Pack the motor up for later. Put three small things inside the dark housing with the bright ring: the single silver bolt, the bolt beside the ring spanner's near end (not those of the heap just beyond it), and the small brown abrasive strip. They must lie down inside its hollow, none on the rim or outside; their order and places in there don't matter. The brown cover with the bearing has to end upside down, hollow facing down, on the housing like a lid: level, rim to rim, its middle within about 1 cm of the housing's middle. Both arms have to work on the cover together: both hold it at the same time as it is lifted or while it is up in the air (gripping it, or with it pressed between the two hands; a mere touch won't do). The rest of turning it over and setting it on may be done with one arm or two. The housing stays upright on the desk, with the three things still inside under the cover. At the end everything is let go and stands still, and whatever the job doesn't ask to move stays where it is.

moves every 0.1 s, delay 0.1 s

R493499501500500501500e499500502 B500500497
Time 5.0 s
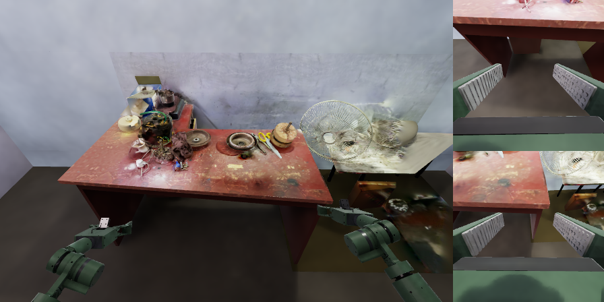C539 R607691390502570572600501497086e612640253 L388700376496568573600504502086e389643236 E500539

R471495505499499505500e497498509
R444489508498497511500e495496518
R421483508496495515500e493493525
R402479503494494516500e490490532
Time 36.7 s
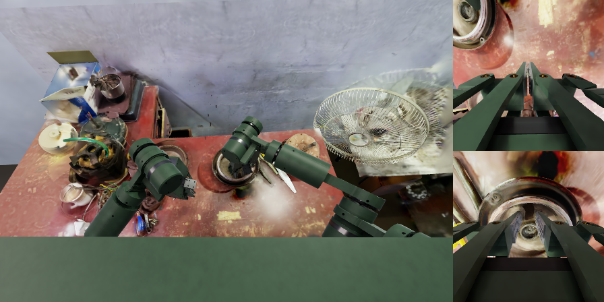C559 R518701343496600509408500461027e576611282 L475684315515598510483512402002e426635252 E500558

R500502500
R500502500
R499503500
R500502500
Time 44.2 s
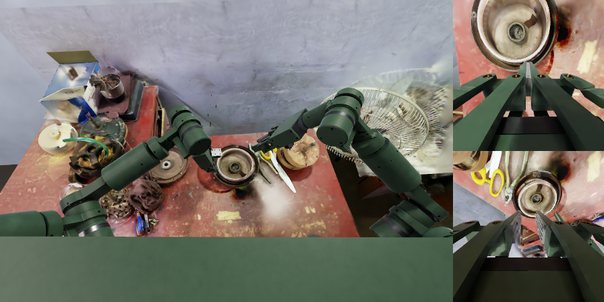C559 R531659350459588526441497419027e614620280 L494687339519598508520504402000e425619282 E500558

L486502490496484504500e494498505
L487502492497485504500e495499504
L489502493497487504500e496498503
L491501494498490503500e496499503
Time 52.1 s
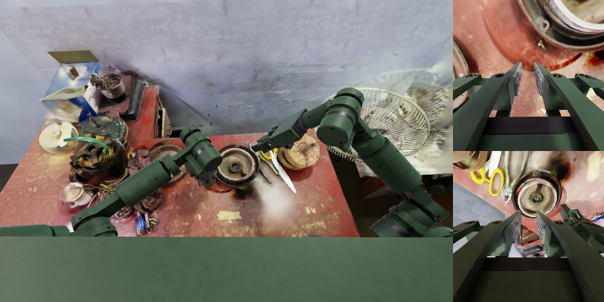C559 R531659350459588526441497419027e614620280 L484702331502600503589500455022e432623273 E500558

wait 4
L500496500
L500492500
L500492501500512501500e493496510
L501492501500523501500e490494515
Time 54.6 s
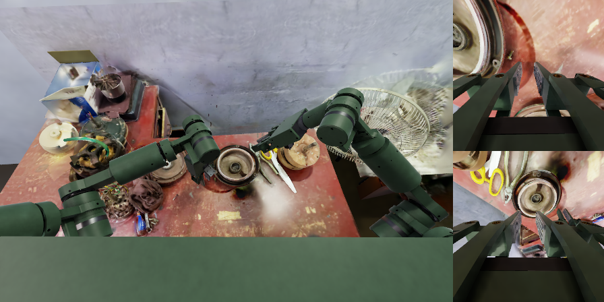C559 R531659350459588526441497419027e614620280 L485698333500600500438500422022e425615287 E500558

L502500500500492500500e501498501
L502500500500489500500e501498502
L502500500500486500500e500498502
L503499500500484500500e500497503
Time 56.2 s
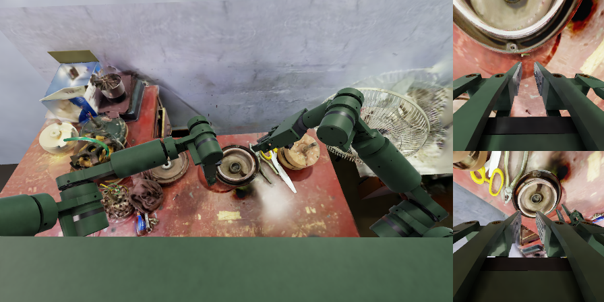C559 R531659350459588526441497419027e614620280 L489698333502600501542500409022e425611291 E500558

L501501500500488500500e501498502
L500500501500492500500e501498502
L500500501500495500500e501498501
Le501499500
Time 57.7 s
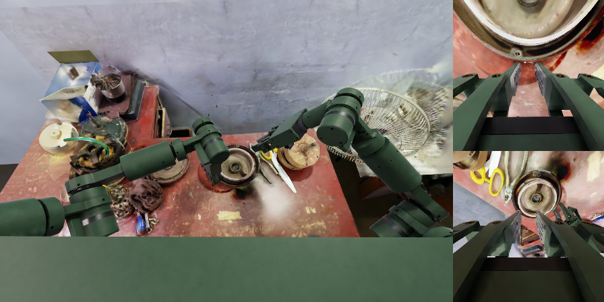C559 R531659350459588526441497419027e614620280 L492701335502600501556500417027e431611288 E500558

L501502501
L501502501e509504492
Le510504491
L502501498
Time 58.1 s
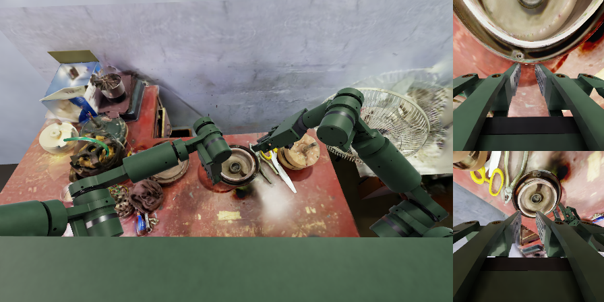C559 R531659350459588526441497419027e614620280 L492702336502600501556500417027e433612287 E500558

hold
hold
hold
L501501500
hold
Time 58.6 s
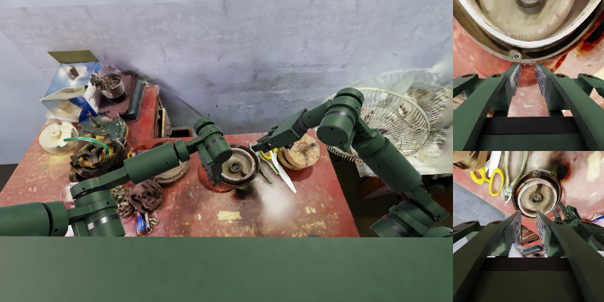C559 R531659350459588526441497419027e614620280 L492702336502600501556500417027e434612286 E500558

hold
hold
L500501500500500500495
L500501500500500500495
L500501500500500500495
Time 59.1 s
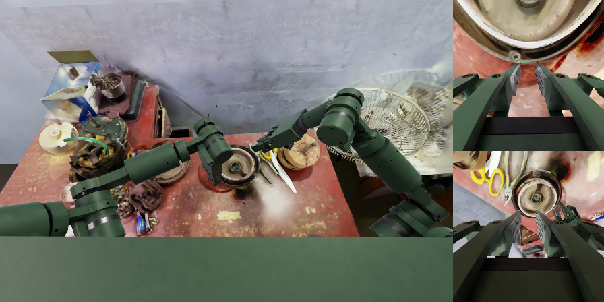C559 R531659350459588526441497419027e614620280 L492703336502600501556500417024e434612286 E500558

L500501500500500500494
L500500500500500500495
L500500500500500500494
L500500500500500500494
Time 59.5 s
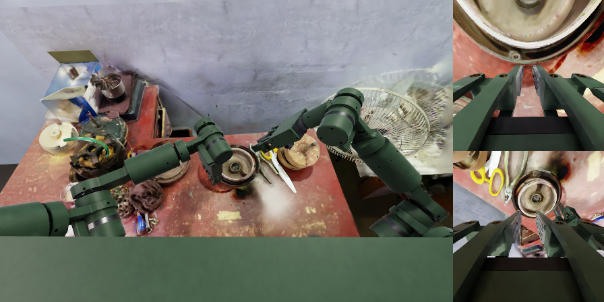C559 R531659350459588526441497419027e614620280 L492703336502600501556500417017e434612286 E500558

L500500500500500500495
L500500500500500500495
L500500500500500500507
hold
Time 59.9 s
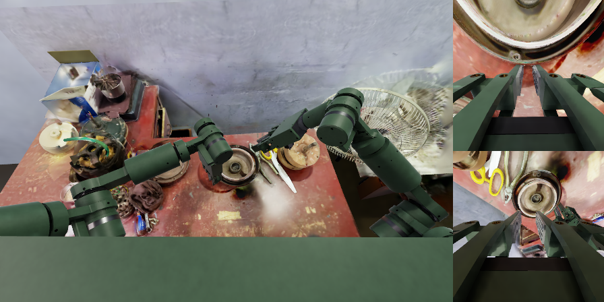C559 R531659350459588526441497419027e614620280 L492703336502600501556500417017e434612286 E500558

hold
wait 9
L499500498
L498500496
L498501493
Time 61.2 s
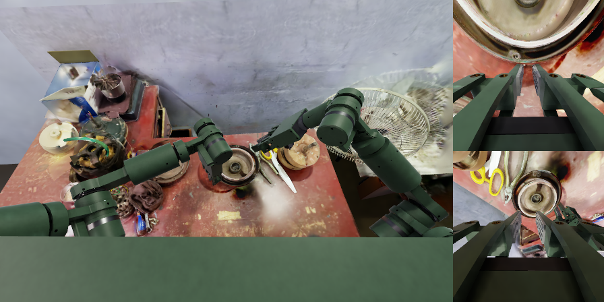C559 R531659349459588526441497419027e614620280 L492702335502600501556500417017e434613285 E500558

L497501491
L496501487500491500500e500514485
L496500485499483500500e503515481
L498501482498481500500
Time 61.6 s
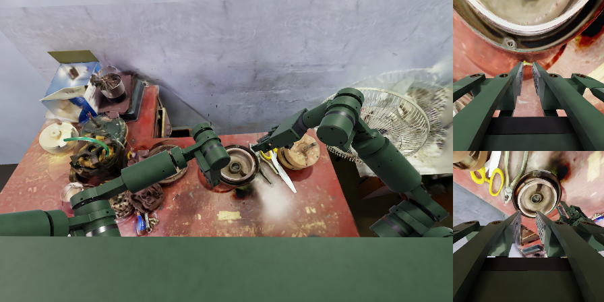C559 R531659350459588526441497419027e614620280 L490702331501600501563500423017e432617281 E500558

L497501483499480501500
L498501487499484501500
L499501491499489500500
L499500495500494500500
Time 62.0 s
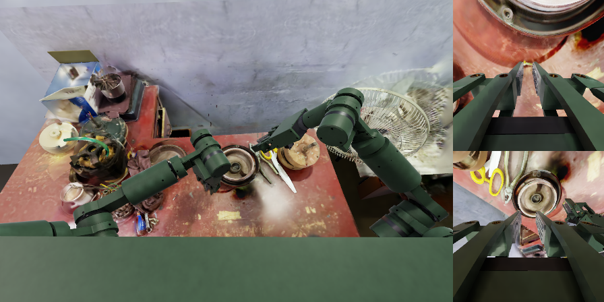C559 R531659350459588526441497419027e614620280 L489703325500600500581500442017e433621276 E500558

hold
hold
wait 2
L500500500500500500514
L500500500500500500509
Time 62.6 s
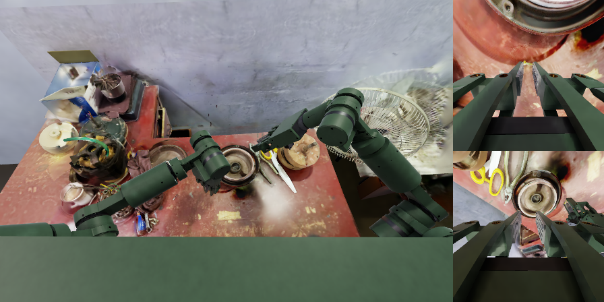C559 R531659350459588526441497419027e614620280 L489703324500600500583500445018e433622275 E500558

L500500500500500500506
hold
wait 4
L500496500
L500492500
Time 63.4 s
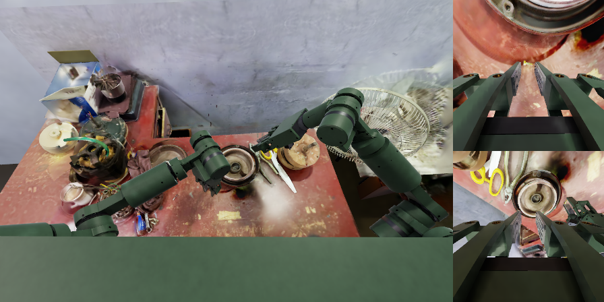C559 R531659349459588526441497419027e614620280 L489702324500600500583500445025e433622275 E500558

L501492501500513500500
L501493502500526500500
L500496503500535500500
L500499503500542500500
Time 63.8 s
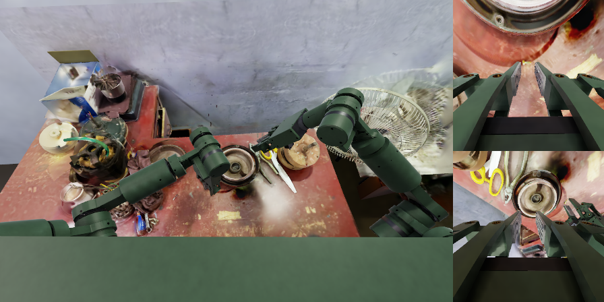C559 R531659350459588526441497419027e614620280 L490699324500600499564499424025e432621277 E500558

L499500503501544500500
L499500503501543500500e497498504
L499500503500543500500e501499501
L501501501499544500500
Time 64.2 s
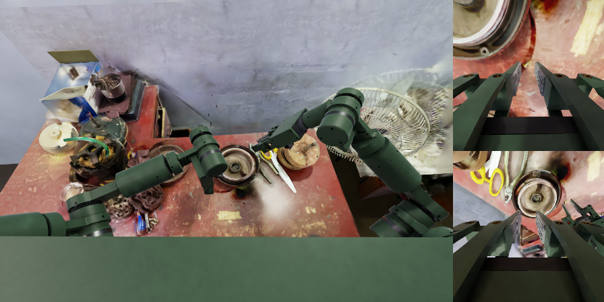C559 R531659350459588526441497419027e614620280 L490699325500600500501500400025e429618282 E500558

L500500503500543500500
L500499504501543500500
L500500503501533500500e503501498
L499500502500523500500e507505492
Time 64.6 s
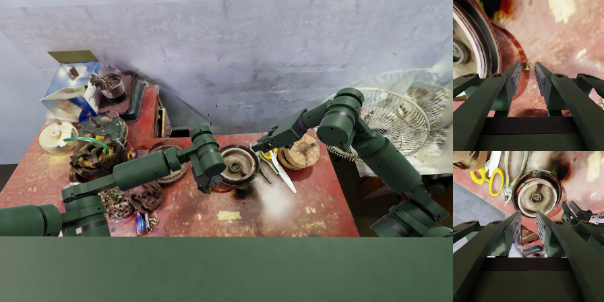C559 R531659350459588526441497419027e614620280 L490699326500600500440500420025e427616285 E500558

L501501498499512500500
hold
hold
hold
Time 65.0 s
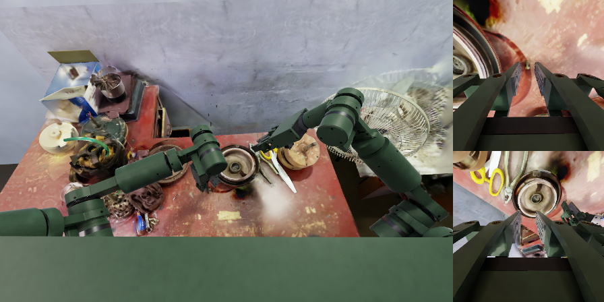C559 R531659350459588526441497419027e614620280 L490699326500600500428500430025e428617284 E500558

hold
L500503500
L500507501
L500507501
L500505500e510507487
L500504500e511508485
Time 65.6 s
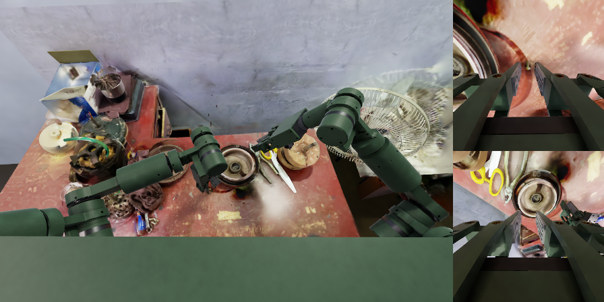C559 R531659350459588526441497419027e614620280 L490702327500600500428500430025e429617283 E500558

L502504497
L501501499500500500495
L500500500500500500495
L500500500500500500491
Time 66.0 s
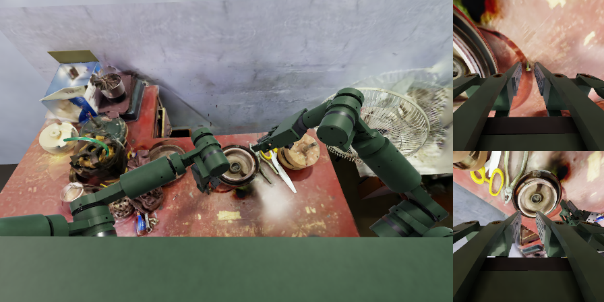C559 R531659350459588526441497419027e614620280 L490703326500600500428500430022e431619280 E500558

L500500500500500500491
L500500500500500500491
L500500500500500500494
L500500500500500500495
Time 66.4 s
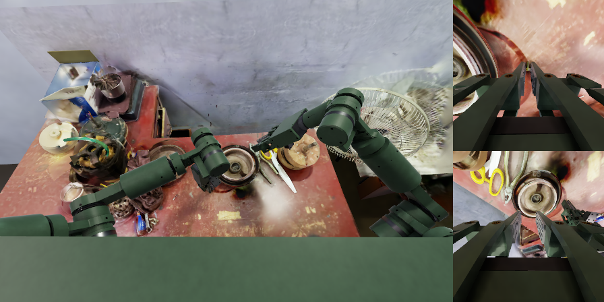C559 R531659350459588526441497419027e614620280 L490703326500600500428500430008e431619280 E500558

L500500500500500500495
L500500500500500500495
L500500500500500500495
L500500500500500500505
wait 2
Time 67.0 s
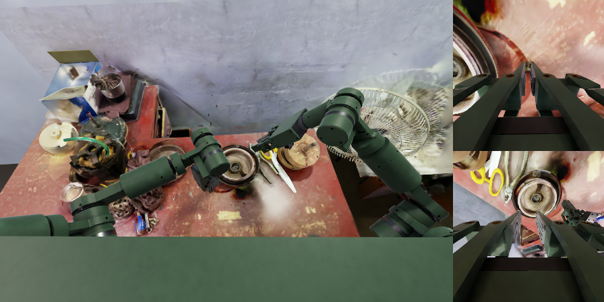C559 R531659350459588526441497419027e614620280 L490703326500600500428500430007e431619280 E500558

hold
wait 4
R494490500503498503500 L500491500
R488479501505497507500 L500482500
R481465501508496510495 L501471501
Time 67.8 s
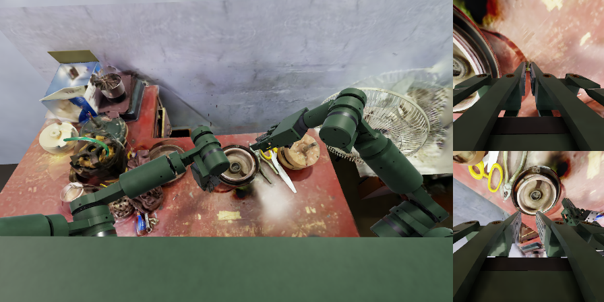C559 R529656350456585528443497418027e614621280 L490700326499600500428499430007e431619280 E500558

R476454501511494513495 L501463502
R481463501509495510495 L509474515504495496500
R486473500507497507500 L516486526508490492500e502503495
R493487500503498504500 L517494531510488491500e500507492
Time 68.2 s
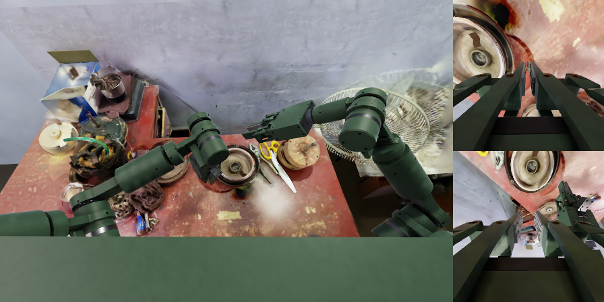C559 R521639350441573535449500414022e616622278 L493688331504600504432506427007e432617281 E500558

R499498500 L520499535510487490500
L519500536510488489500
L519500536510488488500
L516505529507489490500
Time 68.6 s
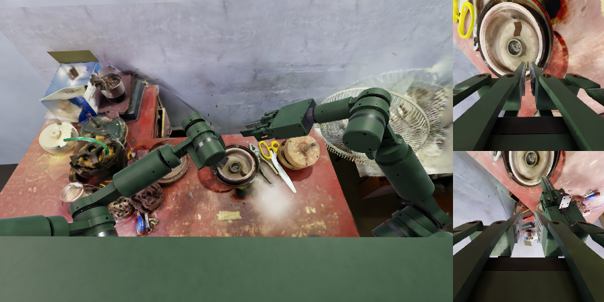C559 R520637350439571535450500414022e616623278 L502687347518596522450528418007e431620279 E500558

L513510523505491492500
L507518512503496496500
L501526502
L499523500
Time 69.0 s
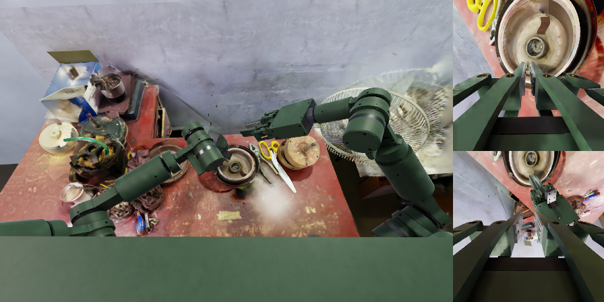C559 R520637350439571535450500414022e616623278 L506694355524592531461538416007e431622276 E500558

L499517500
L499508500500500500514
L499502499500500500510
L500500500500500500508
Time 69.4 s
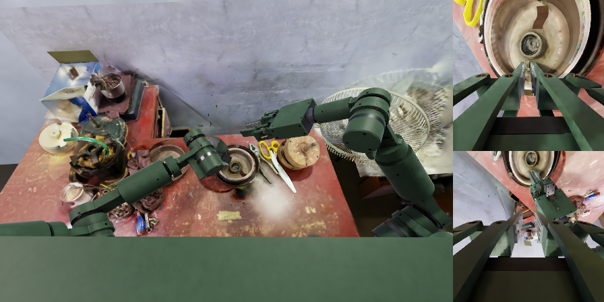C559 R520637350439571535450500414022e616623278 L506698355524592530461538416012e430622276 E500558

hold
hold
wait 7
L501489499
L502479499
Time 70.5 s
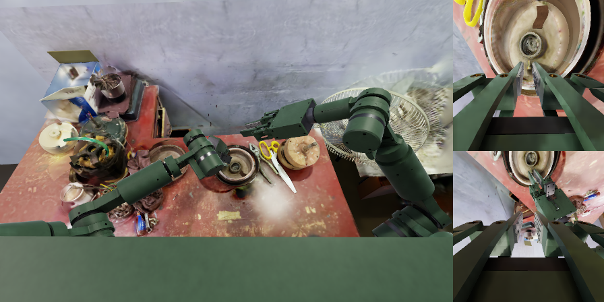C559 R520637350439571535450500414022e616623278 L506697355524592530461538416016e430622276 E500558

L501469497499498499500
L499460495499497499500
L480477484492482498500
L460498472485466496500
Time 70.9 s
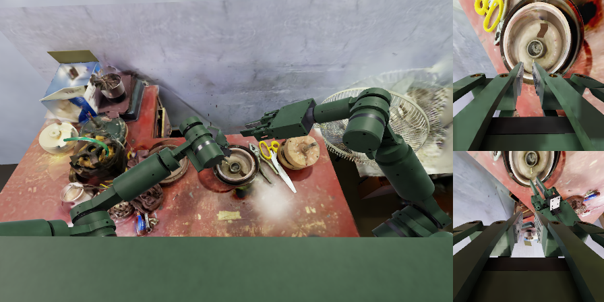C559 R520637350439571535450500414022e616623278 L503684352522593529469535412016e431622276 E500558

L454505466484463497506
L453506466485463498506e494513482
L455506467486462499507e493512484
L454506467487462500500
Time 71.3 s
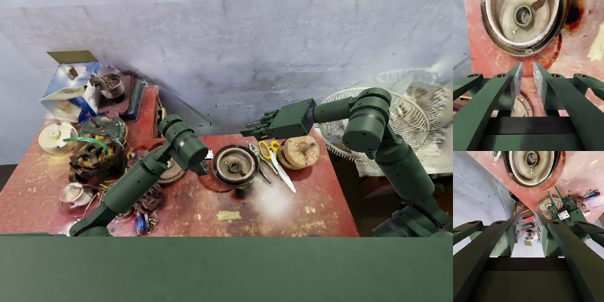C559 R520637350439571535450500414022e616623278 L483685338513598516525513404020e431627267 E500558

L454506466488462502505
L453507466489461503500
L462510472492467503500e496508484
L470513477493473504500e493507489
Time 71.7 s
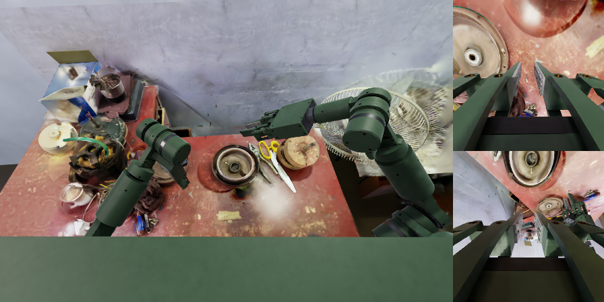C559 R520637350439571535450500414022e616623278 L463688324503600504574500433024e432631259 E500558

L483518489497487502500
L496522497
L498519497
L499513498
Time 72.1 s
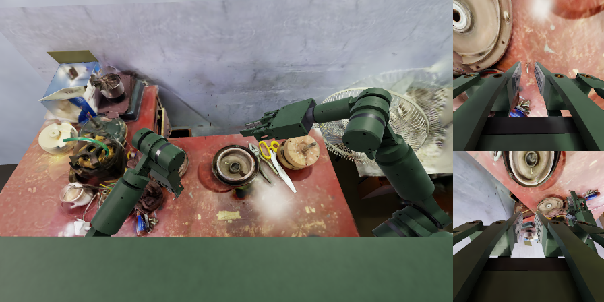C559 R520637350439571535450500414022e616623278 L457696320501600501585500447024e429633255 E500558

L500507499
L500502500
hold
hold
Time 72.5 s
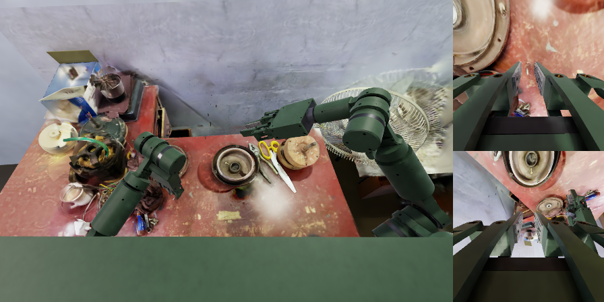C559 R520637350439571535450500414022e616623278 L456699320501600500585500447024e428634254 E500558

hold
L501505500
L501510500
L500509500
L499507500
L499504499
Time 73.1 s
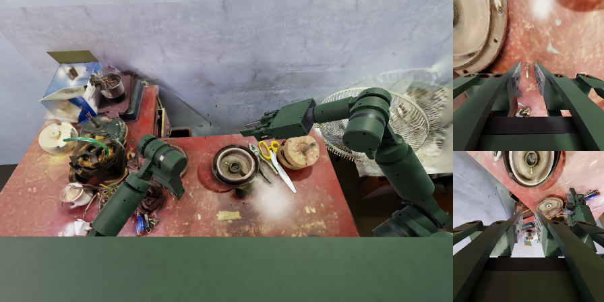C559 R520637350439571535450500414022e616623278 L457702320501600500585500447024e427634254 E500558

L500503499
L500502500500499500476
L500500500499499500476
L500500500499500500485
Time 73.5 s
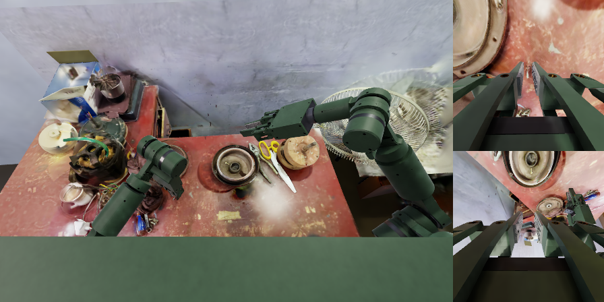C559 R520637350439571535450500414022e616623278 L457703320501600500585500447011e427634253 E500558

L500500500500500500494
L500500500500500500494
L500500500500501500494
hold
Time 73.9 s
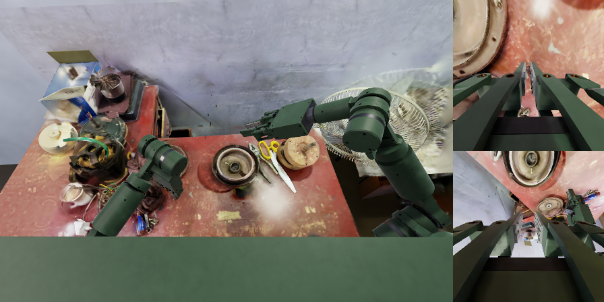C559 R520637350439571535450500414022e616623278 L457703320501600500585499447007e427634254 E500558

hold
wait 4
L500490500
L500479500
L502467501
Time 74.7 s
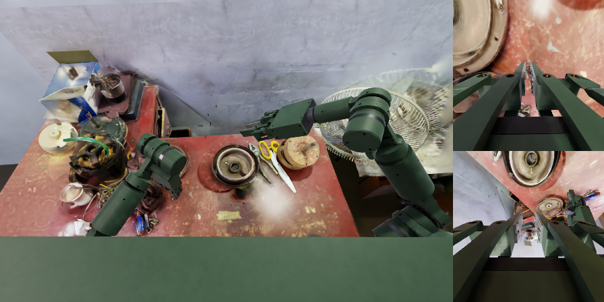C559 R520637350439571535450500414022e616623278 L456698319500600499585499447007e428633255 E500558

L503458502
L517471511504508498494
L531487520507516496494e494497515
L536495522507518495494e491497516
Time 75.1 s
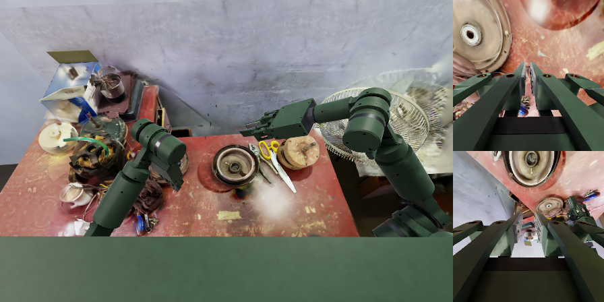C559 R520637350439571535450500414022e616623278 L462686323503600503580500440007e431631259 E500558

L539498525509520496494
L540499524510520497494
L540499523509520497494
L541499525510520497494
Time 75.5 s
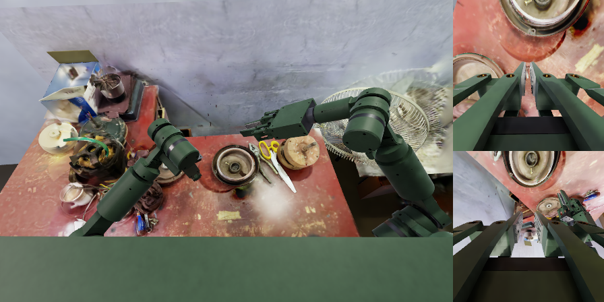C559 R520637350439571535450500414022e616623278 L480685333512598515558505418007e429629265 E500558

L541499525511520498494
L539499524511519499494e497492517
L540499525512519499494e499490517
L529507519509514500494
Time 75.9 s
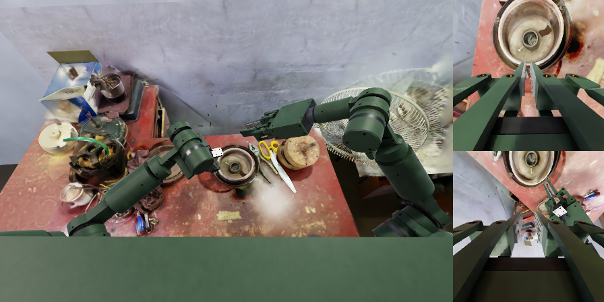C559 R520637350439571535450500414022e616623278 L499685344522594526531519407007e429626271 E500558

L518514511505509500494
L509522505503505500494
L501527501
L499523499
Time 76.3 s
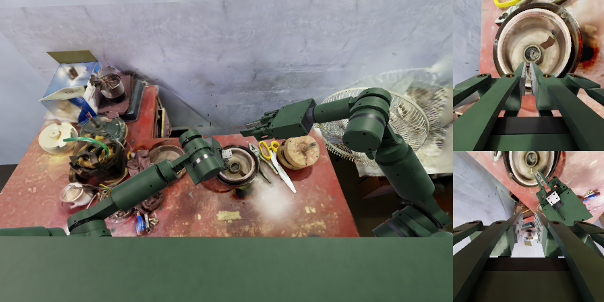C559 R520637350439571535450500414022e616623278 L506692349526592530519526405007e428625273 E500558

L499517499
L499508500499499500514
L499502500499499500511e504500497
L500500500500500500509e504501496
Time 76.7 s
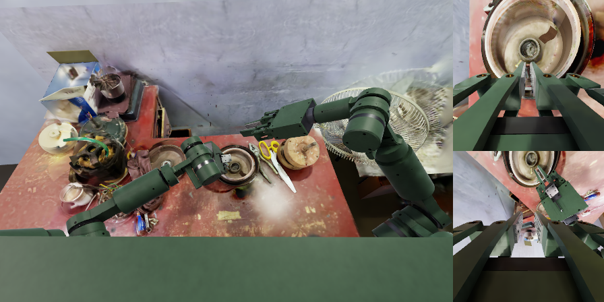C559 R520637350439571535450500414022e616623278 L505698349525592530520525405011e428626272 E500558

hold
hold
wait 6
L501489500
L502478501
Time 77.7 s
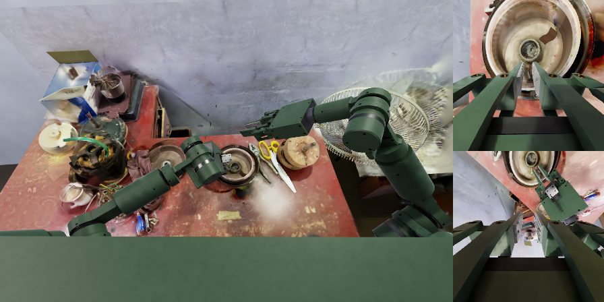C559 R520637350439571535450500414022e616623278 L505697348525592530520525405016e429626271 E500558

L500467503500499500500
L496461503499498500500
L472478504493490500512
L449498505489483501512
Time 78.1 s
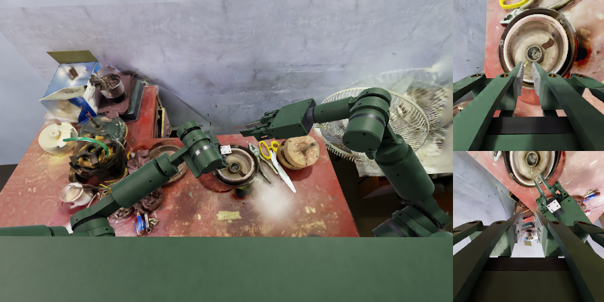C559 R520637350439571535450500414022e616623278 L502685349523593527524522405017e430624274 E500558

L443504506489482502518
L442504506489482503512
L442505506489481504517e484494515
L443505506490481504512e483493516
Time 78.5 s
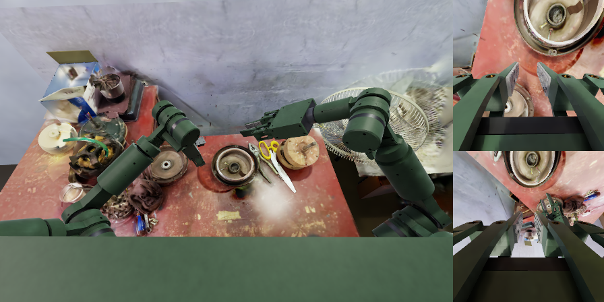C559 R520637350439571535450500414022e616623278 L477687351513598515549507413036e426623277 E500558

L440504507491481505517
L440505506491481506512
L454504505493485504513
L468502505495489503508
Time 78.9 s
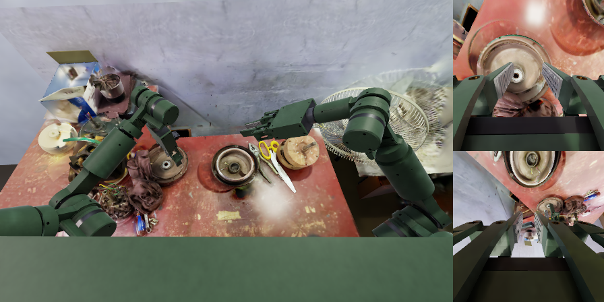C559 R520637350439571535450500414022e616623278 L452689353503600503571500430054e419619283 E500558

L483500503498495502505
L497499502
hold
hold
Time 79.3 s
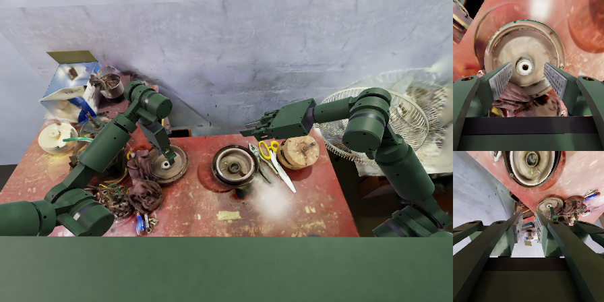C559 R520637350439571535450500414022e616623278 L445689353500600500576500435058e417618285 E500558

hold
L497505499
L494511498
L493516498
L494518499
L497515499
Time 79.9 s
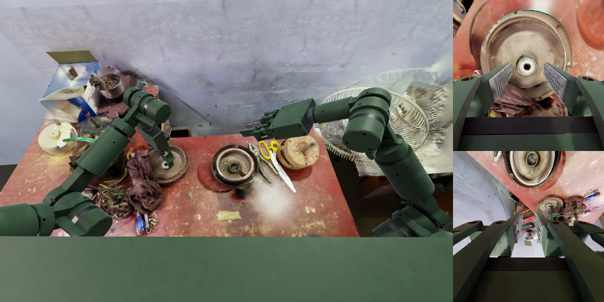C559 R520637350439571535450500414022e616623278 L443695353501600500576500435058e416620284 E500558

L499513499
L500510500
L500506500
L500503500500500500460
